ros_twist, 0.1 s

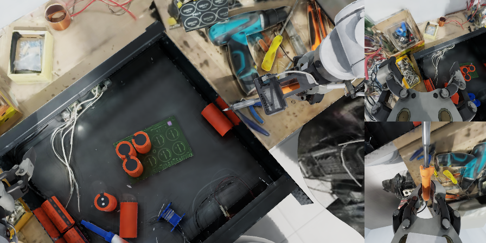R 369 -317 126, 9 19 -98, 99 -13 7, 20. L 463 238 217, 81 -14 -57, -15 -99 3, 121. Camera 228 -3 920, 22 -10 -97, -44 -90 0

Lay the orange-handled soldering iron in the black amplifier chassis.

right_twist: {linear: {x: 0.041, y: 0.080, z: -0.008}, angular: {x: -0.04, y: 0.06, z: 0.10}}
right_gripper: {position: 0.000}
left_twist: {linear: {x: 0.000, y: 0.000, z: 0.000}, angular: {x: 0.00, y: 0.00, z: 0.00}}
left_gripper: {position: 0.121}
